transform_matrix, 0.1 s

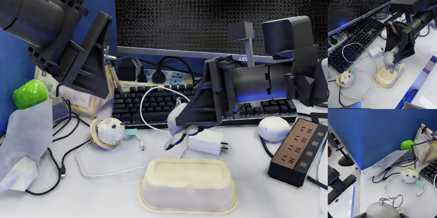R 239 -16 159, 16 95 -27, 90 -25 -35, 57. L 158 127 266, 51 -59 -63, -76 -66 0, 74. Camera -344 -25 541, 84 7 -53, 9 -100 0
right matrix: 0.400 0.902 0.161 0.239 0.191 -0.254 0.948 -0.016 0.896 -0.349 -0.274 0.159; gripper: 0.057
left matrix: 0.411 -0.756 0.511 0.158 -0.472 -0.655 -0.590 0.127 0.780 0.001 -0.625 0.266; gripper: 0.074

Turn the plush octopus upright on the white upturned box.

right matrix: 0.048 0.985 0.165 0.239 0.056 -0.168 0.984 -0.021 0.997 -0.038 -0.064 0.177; gripper: 0.051
left matrix: 0.411 -0.756 0.510 0.158 -0.472 -0.654 -0.591 0.127 0.780 0.002 -0.626 0.266
